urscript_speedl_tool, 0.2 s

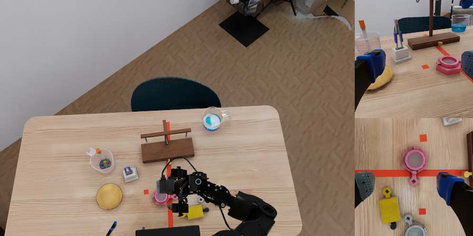R -39 1136 252, -49 87 4, -3 -6 100, 78. L -185 1179 141, 18 -10 98, 98 7 -18, 95. Camera 1299, -1 90 44, 100 1 0

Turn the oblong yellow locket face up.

speedl(in_tool([-0.116, -0.051, 0.037, 0.12, -0.64, -0.15]), a=5) # right
rq_move(62) # right
speedl(in_tool([0.000, 0.000, 0.000, 0.00, 0.00, 0.00]), a=5) # left
rq_move(0) # left
